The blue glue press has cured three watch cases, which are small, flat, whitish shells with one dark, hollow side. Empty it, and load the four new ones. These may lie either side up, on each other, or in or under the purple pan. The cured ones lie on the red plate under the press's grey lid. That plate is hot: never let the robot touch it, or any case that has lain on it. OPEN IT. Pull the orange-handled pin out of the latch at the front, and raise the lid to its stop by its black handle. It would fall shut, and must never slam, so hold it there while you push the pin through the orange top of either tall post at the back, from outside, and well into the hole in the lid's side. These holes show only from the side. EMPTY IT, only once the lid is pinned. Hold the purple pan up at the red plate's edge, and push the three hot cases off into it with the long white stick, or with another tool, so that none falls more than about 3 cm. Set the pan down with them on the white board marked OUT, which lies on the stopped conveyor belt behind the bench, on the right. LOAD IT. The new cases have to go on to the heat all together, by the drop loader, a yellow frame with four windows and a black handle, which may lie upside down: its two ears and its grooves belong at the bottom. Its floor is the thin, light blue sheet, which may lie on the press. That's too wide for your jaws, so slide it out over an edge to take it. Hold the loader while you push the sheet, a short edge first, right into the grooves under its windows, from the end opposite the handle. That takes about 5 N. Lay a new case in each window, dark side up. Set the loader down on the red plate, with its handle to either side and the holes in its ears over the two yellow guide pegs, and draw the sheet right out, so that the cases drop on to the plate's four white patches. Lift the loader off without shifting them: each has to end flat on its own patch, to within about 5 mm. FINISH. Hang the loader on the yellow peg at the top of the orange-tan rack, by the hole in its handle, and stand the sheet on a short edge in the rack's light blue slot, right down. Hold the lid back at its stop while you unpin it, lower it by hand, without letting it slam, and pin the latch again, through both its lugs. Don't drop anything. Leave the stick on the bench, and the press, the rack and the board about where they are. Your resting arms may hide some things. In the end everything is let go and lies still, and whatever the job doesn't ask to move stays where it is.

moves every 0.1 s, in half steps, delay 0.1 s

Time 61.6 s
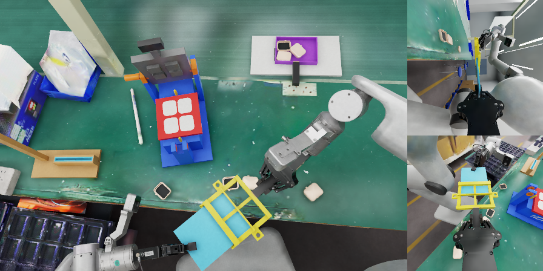C568 R510681287439564453438499579020e607628262 L473683257599500515500400500003e384647181

L538498531e509522529
L529500525e503512527
L521500518
L515500512
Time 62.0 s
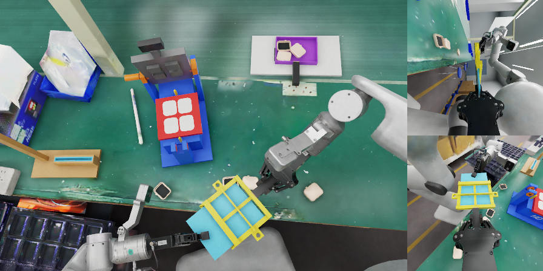C568 R510681287439564453438499579020e607628262 L479683261599500515500400500003e386651185

L509500510
L504500506
L502498505
L503498503
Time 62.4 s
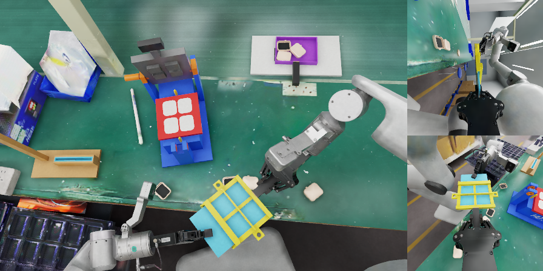C568 R511682287439565454438499579020e607628262 L480684262599500515500400500003e386652186

L503498503
L501498503e494496506
Le494494506
R496498499
R496498499
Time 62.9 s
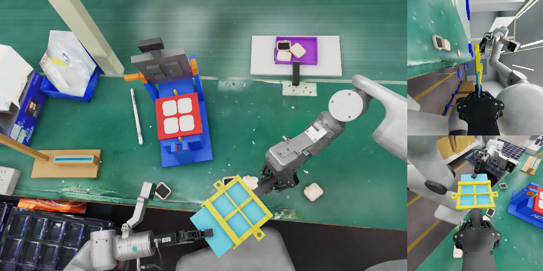C568 R511682287440565454438499579020e607628262 L481684262599500515500400500003e386651187

R496498499
R496498499
R496498499
R496498499
R497498497
R497498497 L501498503500500500520
R497498497 L501498503500500500520
L500500500500500500516
hold
